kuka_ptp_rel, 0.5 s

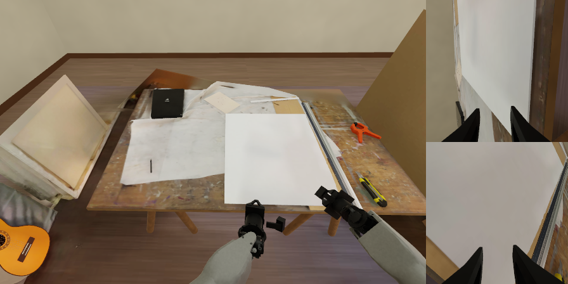R joints 0 -40 17 82 11 -14 11, 622 -407 74, 82 5 -56, 48 -59 65, 29. L joints 9 10 -48 -83 -65 30 13, 572 -107 93, 86 -28 -43, -44 2 -90, 29. Torso joints -205. Base. Camera 158 58 850, 71 0 -70, -1 -100 -1

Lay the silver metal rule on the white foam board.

R: PTP_REL {A1 -4.32, A2 6.30, A3 -5.21, A4 -1.99, A5 -8.47, A6 -14.32, A7 3.33}
R: GRIP(61.2)
L: PTP_REL {A1 0.00, A2 0.03, A3 0.00, A4 0.00, A5 0.06, A6 0.00, A7 -0.25}
L: GRIP(30.0)
